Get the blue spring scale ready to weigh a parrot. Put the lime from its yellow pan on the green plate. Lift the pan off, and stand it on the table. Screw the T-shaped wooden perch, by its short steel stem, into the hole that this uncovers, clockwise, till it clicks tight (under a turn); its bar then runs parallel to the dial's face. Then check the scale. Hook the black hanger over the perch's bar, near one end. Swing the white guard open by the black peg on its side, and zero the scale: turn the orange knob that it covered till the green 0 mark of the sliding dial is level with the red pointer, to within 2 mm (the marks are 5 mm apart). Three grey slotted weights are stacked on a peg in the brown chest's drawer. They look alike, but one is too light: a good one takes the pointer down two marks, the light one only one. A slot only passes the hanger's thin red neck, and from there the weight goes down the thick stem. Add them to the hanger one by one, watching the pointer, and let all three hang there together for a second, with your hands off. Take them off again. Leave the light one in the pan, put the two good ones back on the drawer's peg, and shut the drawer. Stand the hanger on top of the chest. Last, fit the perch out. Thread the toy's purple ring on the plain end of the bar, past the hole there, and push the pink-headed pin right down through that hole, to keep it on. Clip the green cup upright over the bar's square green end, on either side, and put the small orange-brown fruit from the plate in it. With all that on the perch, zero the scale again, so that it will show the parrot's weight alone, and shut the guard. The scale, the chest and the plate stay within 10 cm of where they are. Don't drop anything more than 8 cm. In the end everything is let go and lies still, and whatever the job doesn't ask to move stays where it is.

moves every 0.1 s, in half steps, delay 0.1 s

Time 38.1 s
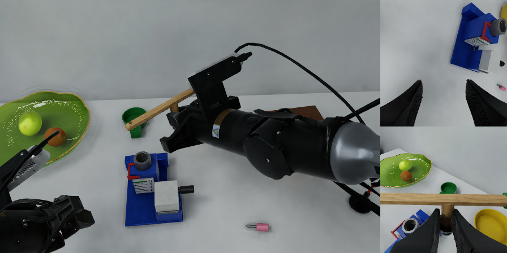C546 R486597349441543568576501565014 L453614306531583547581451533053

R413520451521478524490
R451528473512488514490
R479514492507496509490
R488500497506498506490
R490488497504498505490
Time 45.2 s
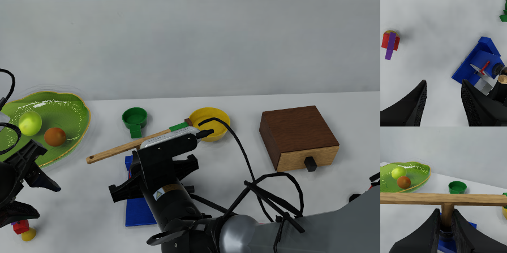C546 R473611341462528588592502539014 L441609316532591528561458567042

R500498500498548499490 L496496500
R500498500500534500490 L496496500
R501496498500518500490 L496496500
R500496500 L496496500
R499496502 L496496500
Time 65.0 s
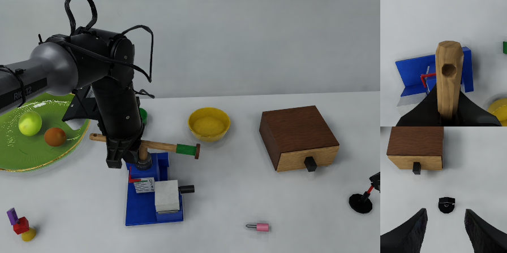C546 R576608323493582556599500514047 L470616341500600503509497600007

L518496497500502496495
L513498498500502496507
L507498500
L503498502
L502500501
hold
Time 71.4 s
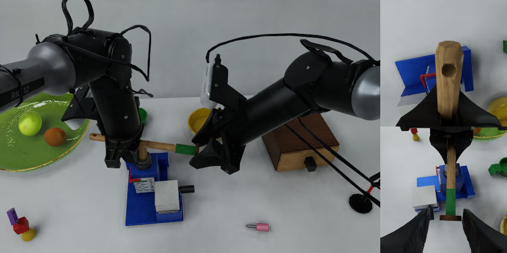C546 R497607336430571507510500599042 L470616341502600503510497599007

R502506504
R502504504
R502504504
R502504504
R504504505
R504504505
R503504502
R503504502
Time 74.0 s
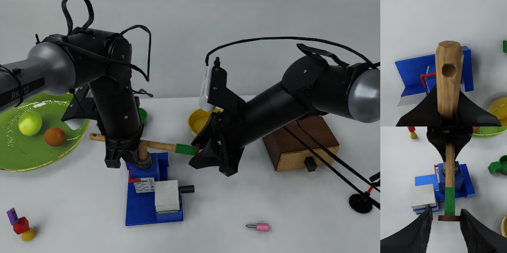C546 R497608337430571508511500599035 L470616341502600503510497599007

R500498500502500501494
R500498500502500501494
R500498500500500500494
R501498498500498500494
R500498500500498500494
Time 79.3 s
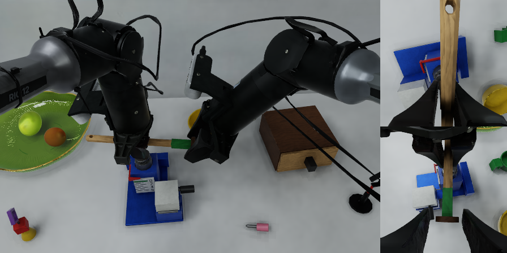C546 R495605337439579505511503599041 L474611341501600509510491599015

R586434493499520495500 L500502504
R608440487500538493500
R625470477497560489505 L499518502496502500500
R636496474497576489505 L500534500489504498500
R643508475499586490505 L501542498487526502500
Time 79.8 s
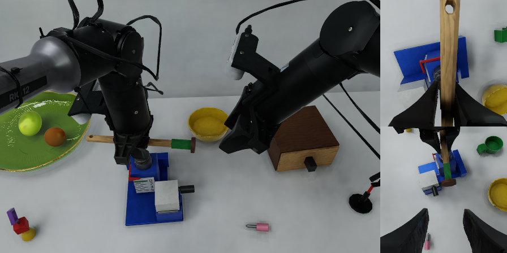C546 R513594333445582515530503595044 L474611341501600508511491599015

R644510476501590494500 L500544500487548502500
R645514479504588498500 L502534501491568504500
R647520480505584499500 L502528501495578504500
R646528485504578500500 L502520501497582505500
R647532487504572500500 L501516498497584505500
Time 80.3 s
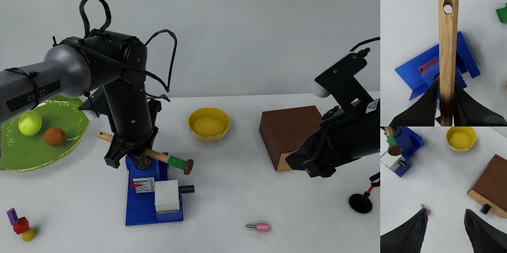C546 R540596326465584542578501563047 L474617341501600503547497588014

R645538491504566500500 L501514498498586503500
R643540490504562500500 L501512498498586503500
R633552491504556500500 L502512497500586504500
R622560491505552499500 L500512496500584504500
R580544494505534499500 L500512496500584504500
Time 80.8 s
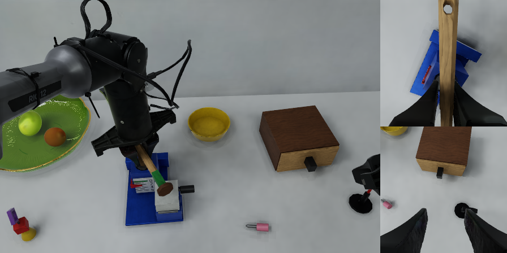C546 R568605324486583553597500525047 L474617341500600503589498546014

R542520499504518500500 L500512496500584504500
R517504503504508500500 L500510496500586504500
R510500503 L499510497500586504500
R508502502 L499510497500586504500
R507502500 L500510496500586504500
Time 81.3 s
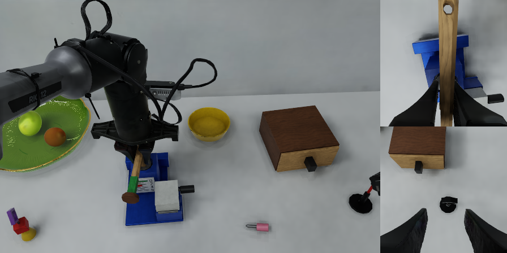C546 R575608323492583556599499515047 L474617341500600503599500488014

R507502500 L500510496500586504500
R507502500 L499510495500584504500
R507502500 L499510495500584504500
R507502500 L498508496500584504500
R507502500 L498508496500586504500
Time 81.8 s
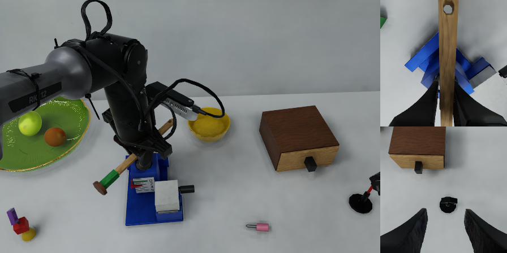C546 R575608323492583556599499515047 L474617341500600504576502435014

R506502501 L498508496500586504500
L498508496500586504500
L498508496500584504500
L498508496500584504500
L498508496500584504500
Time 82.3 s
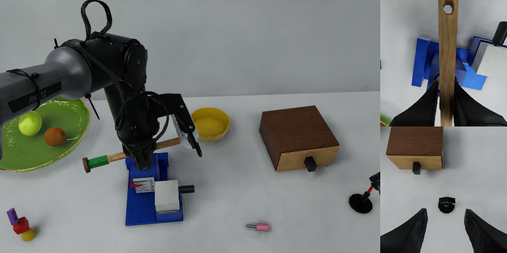C546 R576608323493582556599499513047 L474617341501600504525504403014

L498508496498558503500
L497508498499530502500
L497508498497508501500
L497508498
L497508498
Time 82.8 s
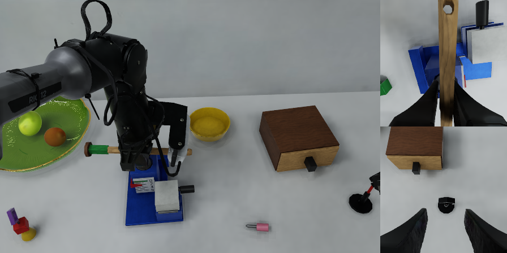C546 R576608323493582557599499513047 L474617341501600504494504400014

L498508499
L498508499
L498508499
L498508499
L498508499
L498508499
L498506499
L498506499
L498504499
L498504499
L498504499
L497504501
L498504499
L498504499
L498504499
L498504499
L498504499
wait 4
L498500499502524501500
L498500499501548503500
L498500499502566504500
L498500499501572505500
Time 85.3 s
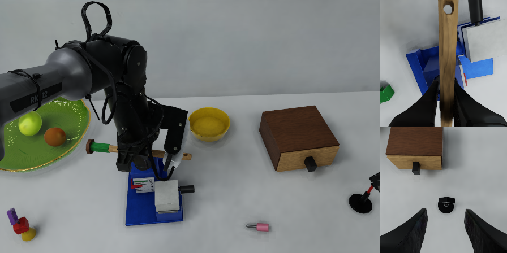C546 R576608323493582557599499513047 L474618341501600503479503402014

L500500500502574504500
L500500500502576504500
L499498502502570504500
L499498502502562504500
L499496502502540504500
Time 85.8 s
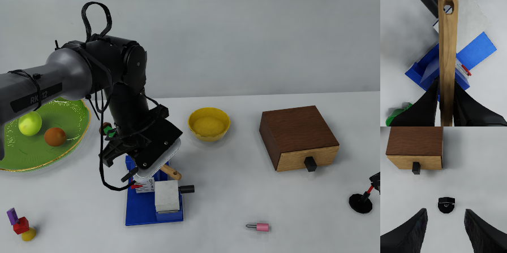C546 R576608323493582557599499513047 L474618341502600503435503424014

L501494503502522501500
L501472503507508500500
L501450503512502495500
L501454503511502497500
L501464503508502498500
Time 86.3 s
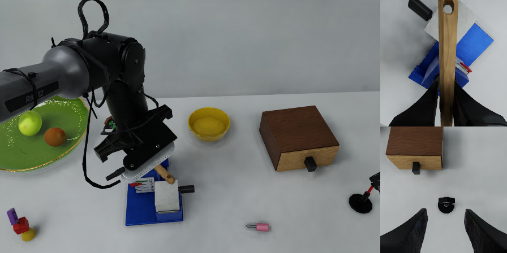C546 R576608323493582557599499513047 L474616341502600505426505433014

L501478503505502499522
L501484503505502499522
L502484504505502499512
L503484502
L504484500
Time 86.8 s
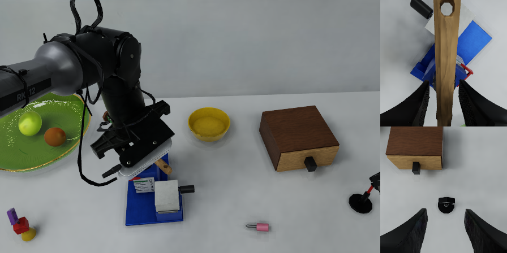C546 R576608323493582557599499513047 L473615341503600506426506433035

L504484500
L504450500512500495500
L503416502521498492500
L505408503526494488500
L504420505526492488500
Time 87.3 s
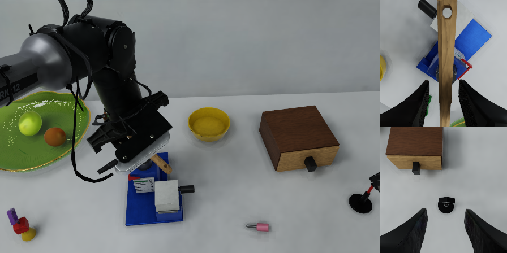C546 R576608323493582557599499513047 L474607341506599512426512434035

L502442504524490487506
L502456504524492487506
L503472502512454479500
L505482503501416470500
L505488503490384462500
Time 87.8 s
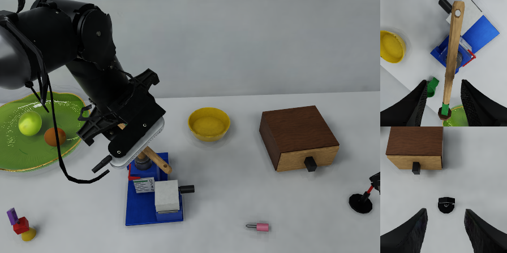C546 R576608323493582557599499513047 L473598342511596526438527426041

L506490501485372459500
L504490500485370459500
L505490499486368457500
L505490499484368456500
L504490500484368456500
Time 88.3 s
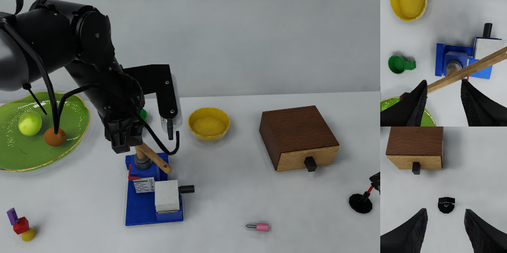C546 R576608323493582557599499513047 L473599341511596526525523406041

L505488503486370457500
L506488501486368457500
L506488501484368456500
L506488501484368456500
L506490501486368457500
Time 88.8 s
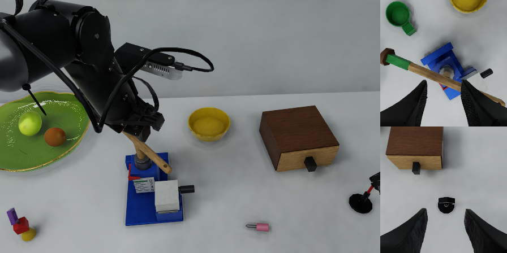C546 R576608323493582557599499513047 L473599341511596526594499465041

L507488500486368457500
L506488501486368457500
L508488502486370457500
L508488502492412470500
L508488502499454483500
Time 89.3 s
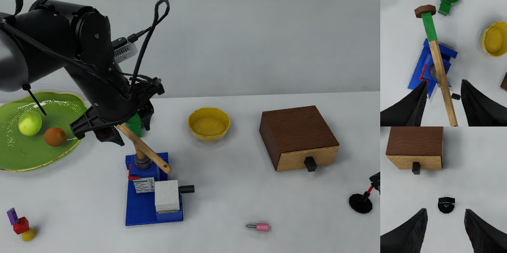C546 R576608323493582557599499513047 L473599341511596525581477553041

L508488502501486494500
L508488502
L508488502
L509488501
L508488502
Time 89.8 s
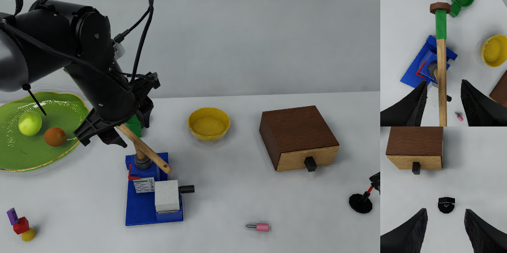C546 R576608323493582557599499513047 L473599341511596525573475564041

L508490502
L508490502
L509490501
L507490500
L507492500
L506492501
L506490501
L506490501
L506492501
L507492500
L507492500
L507492500
L507492500
L504492500
L504492500
L502494501
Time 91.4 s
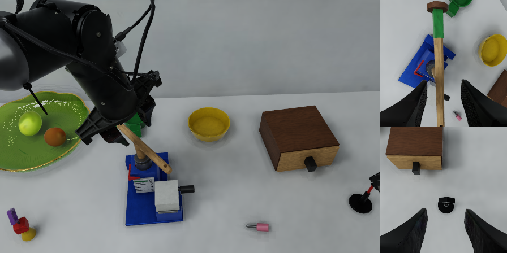C546 R576608323493582557599499513047 L474598341512596526572474564041

L503494499
L503496499
L500514500489502496500
L497532498475504492500
L499548497470506492495
L498552496471504494495
L499544497478504498500
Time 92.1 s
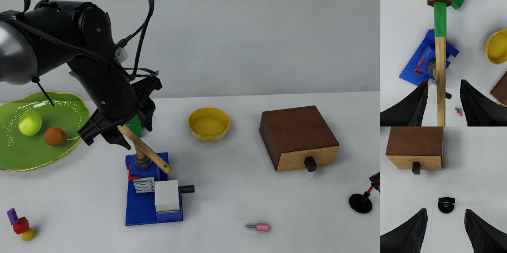C546 R576608323493582557599499513047 L474602341515598516573478565038

L499530497485502498500
L501524498490502501500
L500520500492500502500
L500520500493500503500
L500522500493500503500
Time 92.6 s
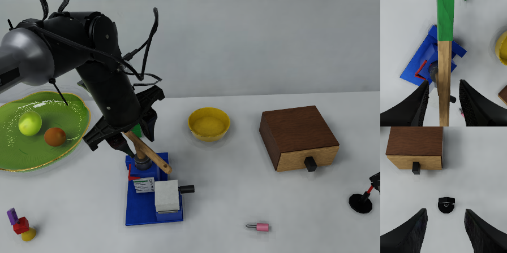C546 R576608323493582557599499513047 L475608342515599508573484566037

L500522500495500504500
L500522500495500504500
L500516500
L498510499
L498506499
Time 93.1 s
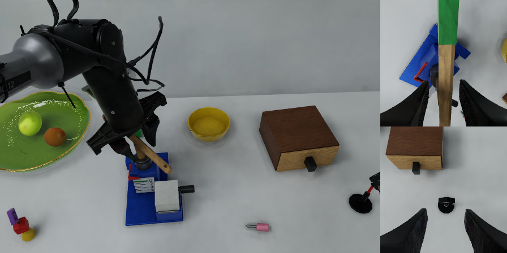C546 R576608323493582557599499513047 L475611341514599505573486567037

L498504499
L498504499
L498504499
L498504499
L498504499
L498504499
L498504499
L498504499
L498504499
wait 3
L500500500500500500495
L500502500500500500495
